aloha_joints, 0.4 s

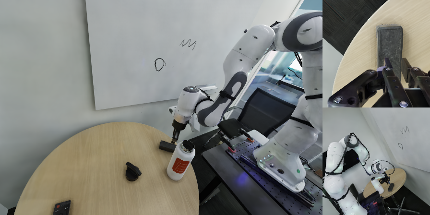R joints 31 36 11 -131 -20 164 12, 353 -355 85, -2 1 -100, 69 73 0, 21. Camera 793 7 655, -52 -66 -55, -84 49 21
[0.549, 0.625, 0.184, -2.285, -0.349, 2.871, 0.207, 0.25]

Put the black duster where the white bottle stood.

[0.554, 0.641, 0.177, -2.272, -0.347, 2.893, 0.184, 0.25]
